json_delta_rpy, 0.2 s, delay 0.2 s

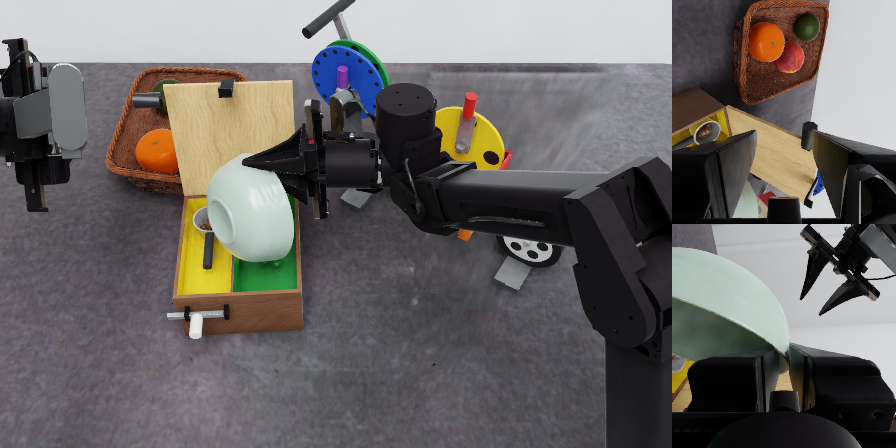R 368 91 237, 2 100 -5, 8 5 100, 6. L 385 292 278, 73 -21 -65, 68 6 73, 43. Camera -138 0 753, 63 -1 -78, 0 -100 1

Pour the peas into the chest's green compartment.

{"right": {"position": {"x": 11.6, "y": -9.7, "z": -8.2}, "rotation": {"roll": 3.2, "pitch": 8.2, "yaw": 1.4}, "grip": 0.00}, "left": {"grip": 0.51}}
